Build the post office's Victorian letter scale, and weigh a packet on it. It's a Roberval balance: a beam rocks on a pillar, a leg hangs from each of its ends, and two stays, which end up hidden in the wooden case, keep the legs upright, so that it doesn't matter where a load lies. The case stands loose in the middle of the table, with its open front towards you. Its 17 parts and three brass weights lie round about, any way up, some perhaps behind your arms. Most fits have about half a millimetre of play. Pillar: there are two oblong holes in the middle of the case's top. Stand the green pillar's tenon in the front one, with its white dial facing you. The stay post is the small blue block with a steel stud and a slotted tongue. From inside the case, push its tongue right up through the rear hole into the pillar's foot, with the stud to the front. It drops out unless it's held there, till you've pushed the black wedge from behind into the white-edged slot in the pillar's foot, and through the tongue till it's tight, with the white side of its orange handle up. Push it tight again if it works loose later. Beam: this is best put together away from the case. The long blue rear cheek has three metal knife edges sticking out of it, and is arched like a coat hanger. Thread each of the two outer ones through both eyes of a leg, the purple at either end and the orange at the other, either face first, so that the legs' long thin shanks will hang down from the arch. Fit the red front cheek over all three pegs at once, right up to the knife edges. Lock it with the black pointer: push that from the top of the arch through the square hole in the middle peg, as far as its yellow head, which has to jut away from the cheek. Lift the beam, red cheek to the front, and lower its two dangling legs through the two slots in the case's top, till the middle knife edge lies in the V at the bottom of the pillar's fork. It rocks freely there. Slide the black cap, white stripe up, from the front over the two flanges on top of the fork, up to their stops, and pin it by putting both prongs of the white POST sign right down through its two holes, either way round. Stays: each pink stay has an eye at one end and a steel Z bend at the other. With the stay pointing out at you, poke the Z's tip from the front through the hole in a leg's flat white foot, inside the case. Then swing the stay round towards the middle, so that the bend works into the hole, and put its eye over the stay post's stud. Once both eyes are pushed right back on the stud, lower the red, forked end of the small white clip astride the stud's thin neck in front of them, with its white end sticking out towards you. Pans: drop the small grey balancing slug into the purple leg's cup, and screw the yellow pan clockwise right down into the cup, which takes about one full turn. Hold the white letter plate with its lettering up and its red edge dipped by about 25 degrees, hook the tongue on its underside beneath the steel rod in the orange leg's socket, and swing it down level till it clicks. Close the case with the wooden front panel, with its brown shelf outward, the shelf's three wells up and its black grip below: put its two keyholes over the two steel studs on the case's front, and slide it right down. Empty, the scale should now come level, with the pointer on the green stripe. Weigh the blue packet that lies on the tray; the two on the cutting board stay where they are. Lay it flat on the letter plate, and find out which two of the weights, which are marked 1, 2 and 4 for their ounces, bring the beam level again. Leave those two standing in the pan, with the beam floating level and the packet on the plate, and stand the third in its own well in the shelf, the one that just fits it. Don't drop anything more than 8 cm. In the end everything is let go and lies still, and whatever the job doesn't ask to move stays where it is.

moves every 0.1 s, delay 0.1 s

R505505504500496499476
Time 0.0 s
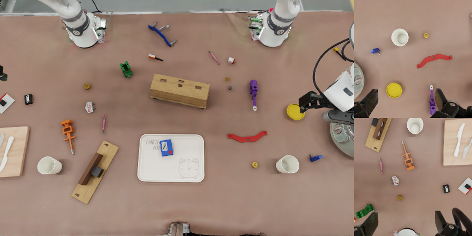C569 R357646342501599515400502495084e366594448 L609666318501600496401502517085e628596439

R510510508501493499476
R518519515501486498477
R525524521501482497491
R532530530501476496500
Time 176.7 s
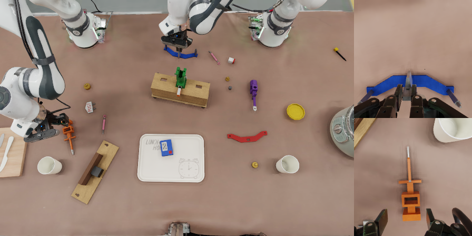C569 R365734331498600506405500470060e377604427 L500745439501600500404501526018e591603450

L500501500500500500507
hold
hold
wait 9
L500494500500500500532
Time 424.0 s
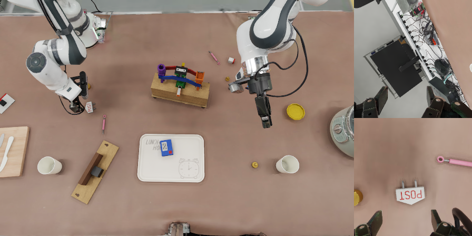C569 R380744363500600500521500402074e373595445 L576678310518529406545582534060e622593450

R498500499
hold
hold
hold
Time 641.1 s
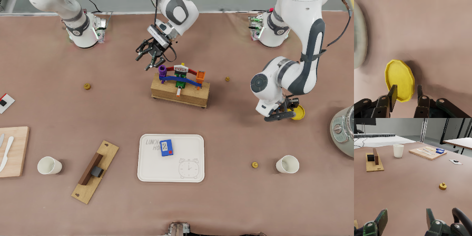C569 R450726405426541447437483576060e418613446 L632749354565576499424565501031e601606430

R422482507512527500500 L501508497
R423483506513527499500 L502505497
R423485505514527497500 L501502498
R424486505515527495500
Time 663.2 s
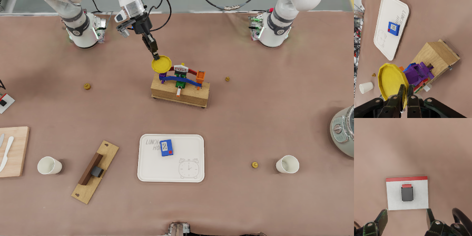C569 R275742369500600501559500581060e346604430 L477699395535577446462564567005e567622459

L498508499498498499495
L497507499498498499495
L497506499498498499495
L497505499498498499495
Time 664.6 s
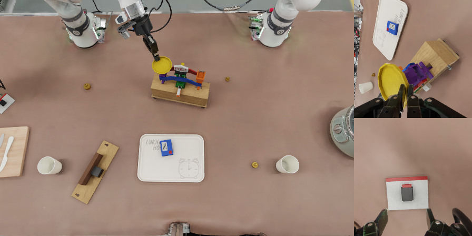C569 R275742369500600501559500581060e346604430 L478701395536576446463564567005e566623459

L496501499
L496500499
L497498499
L498497499
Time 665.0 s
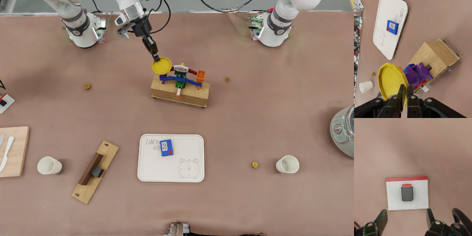C569 R275742369500600501559500581060e346604430 L477702395537576446462565566005e565624459

L498497499
L498497499
L498498499
L498498499
L498498500
L498498500
L498498500
L499499500
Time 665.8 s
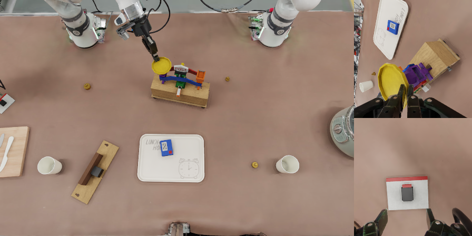C569 R275742368500600501559500581060e346604430 L477702395537576446462565566005e565625459

hold
hold
hold
hold
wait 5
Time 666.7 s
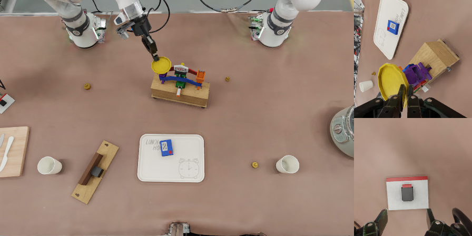C569 R275742368500600501559500581060e346604430 L477701395537576446462565565005e565625459

L500499498
L500499498
L500499498
hold
L500499498
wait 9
L500502499500501500495
L500504499500502501495
L501504500500504501495
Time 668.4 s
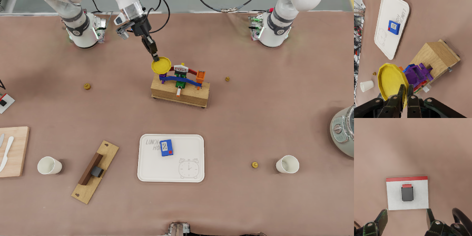C569 R275742368500600501559500581060e346604430 L477701395537575445462566565005e565625459

L502504501500506500495
L505504502501508500495
L506502504502509500495
L506500505502509501495
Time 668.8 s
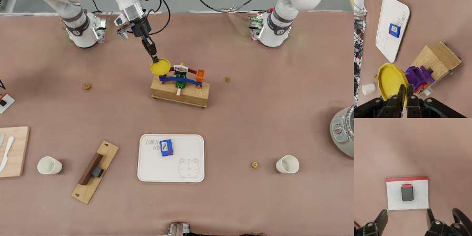C569 R275742368500600501559500581060e346604430 L476702394535574443464567565005e565624460

L506499506502510501495
L506499506503510501495
L507500506503510501495
L507500506503510501495
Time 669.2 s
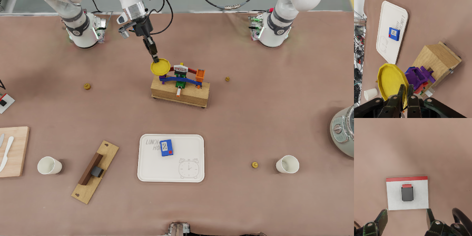C569 R275742368500600501559500581060e346604430 L477702394532574441469567567005e567621460

L507500506503510501495
L507500506502511501495
L507500507502511501495
L507500507502511501495
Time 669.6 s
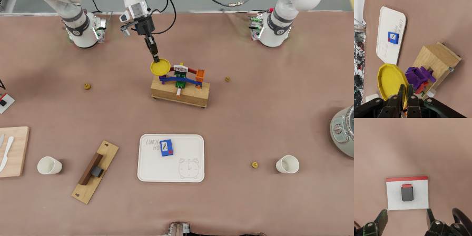C569 R275742369500600501559500581060e346604430 L477702394528574439474567569005e570618461

L507500507503510501495
L507500507503510501495
L507500507503510501495
L507500507503510501495
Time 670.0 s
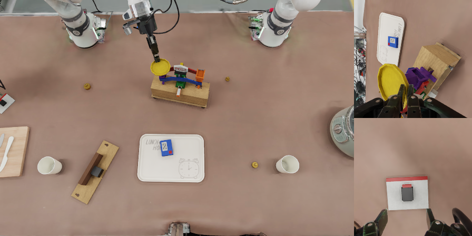C569 R275742369500600501559500581060e346604430 L478702394523574437479567571005e573615461

L507500507503511501495
L508500507503511501495
L508500507502511501495
L508500507502510501495
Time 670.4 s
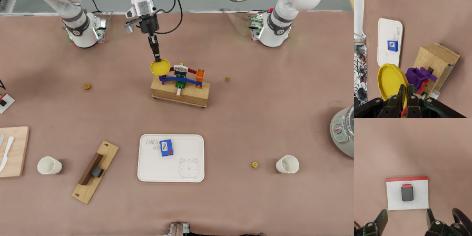C569 R275742368500600501559500581060e346604430 L478702394519574436484567572005e576612461

L508501507502510501495
L508500507503510501495
L508500507503510501495
L508500507503510501495
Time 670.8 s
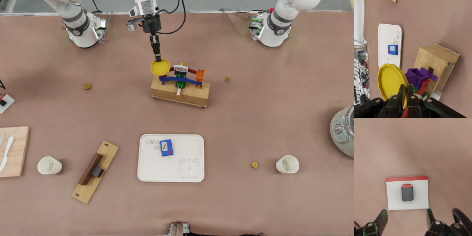C569 R275742368500600501559500581060e346604430 L479702394514574434489567573005e579610461

L508500507503510501495
L508500507503510501495
L508500507503510501495
L508500506503510501495
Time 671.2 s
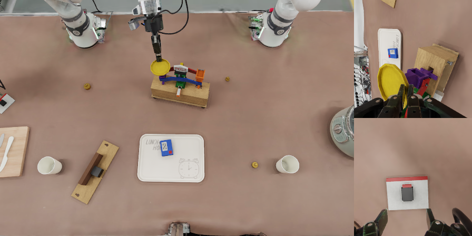C569 R275742368500600501559500581060e346604430 L479702394510574433495567574005e581608461

L508501506503511501495
L508501506503511502495
L508500506503510502495
L508500506503510502495
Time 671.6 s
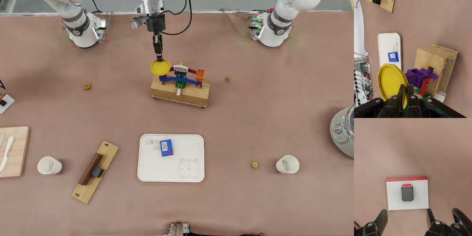C569 R275742368500600501559500581060e346604430 L480702394505574433501567574005e585605461

L508500506503510501495
L508500506503510501495
L508500506503510501495
L508500506503510501495
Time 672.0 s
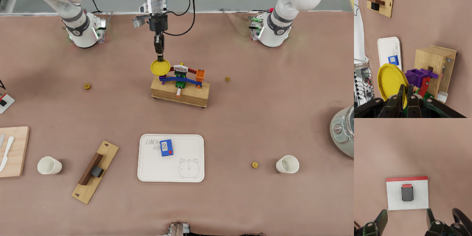C569 R275742368500600501559500581060e346604430 L481702394500574433506567574005e587604461

L508500506503511501495
L509500506503511501495
L509500506503510502495
L508500506503508502495
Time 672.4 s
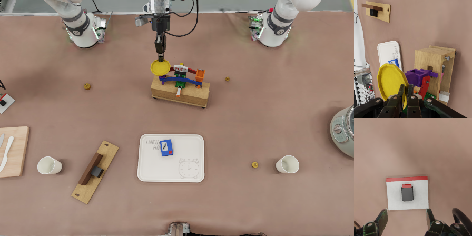C569 R275742368500600501559500581060e346604430 L481702394496574433511567574005e589602461

L507500506503506501495
L506500506502505501495
L506500506502504501495
L506500506502503501495
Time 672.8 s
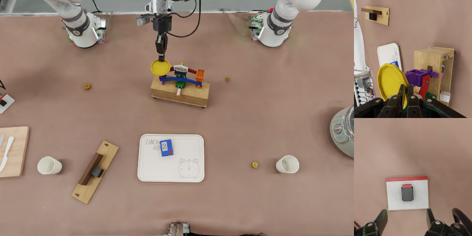C569 R275742368500600501559500581060e346604430 L482702394494575434514567573005e591601460

L506500506502503501495
L506500506502503501495
L506500506502503501495
L506500506502503501495
L506500506502503501495
L506500506502502501495
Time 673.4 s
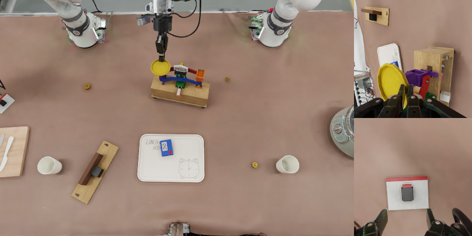C569 R275742368500600501559500581060e346604430 L482703394493575434514567573005e591601460

L505499505
L505499504
L504499503
L503500502
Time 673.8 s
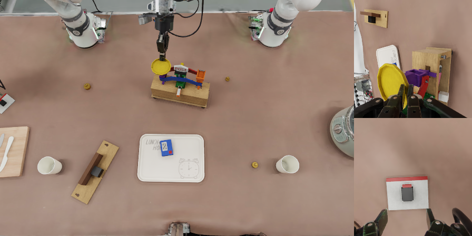C569 R275742368500600501559500581060e346604430 L483703395491575435515566574005e593600460

L503500501
L503499501
L503499501
L503499501
L503499501
L503499501
L503499501
L503499501
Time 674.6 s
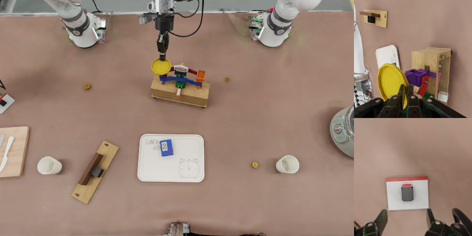C569 R275742368500600501559500581060e346604430 L483703396491575435515566574005e593600460

L502499500
L502500500
hold
hold
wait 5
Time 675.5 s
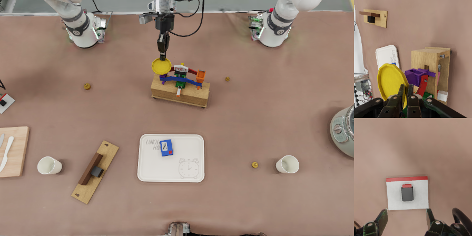C569 R275742368500600501559500581060e346604430 L483703396491576435515565574005e594600460

L501499500500502500495
L501499499500504500495
L502500499500506500495
L502500499500507501495
